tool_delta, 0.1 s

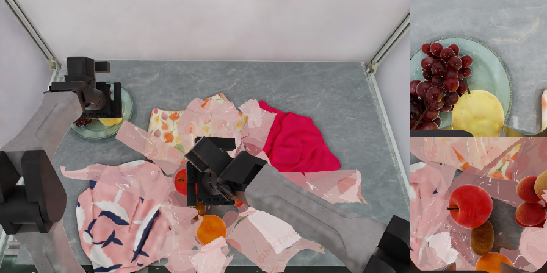R -6 695 147, -31 94 16, 95 30 9, 62. L -299 735 424, -2 87 49, 100 1 4, 73. Camera 801, 0 90 43, 100 0 0

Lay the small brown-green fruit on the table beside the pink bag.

R497503548495507501499 L502501478501502500501
